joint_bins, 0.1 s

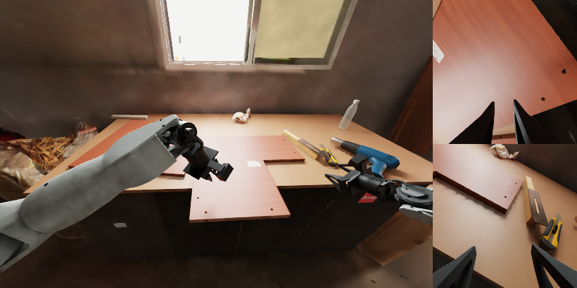R joints 0 -100 24 117 -70 3 -9, 581 -414 65, 90 27 -34, 39 -85 35, 69. L joints 61 49 -53 -120 -12 26 87, 506 77 111, 22 -34 -91, -75 54 -38, 24. Torso joints -520. Base. Camera 150 62 477, 83 0 -55, 0 -100 1

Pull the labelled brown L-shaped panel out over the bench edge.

128 122 134 135 143 139 113 199 138 125 115 132 132 124 128 68 128 128 128 128
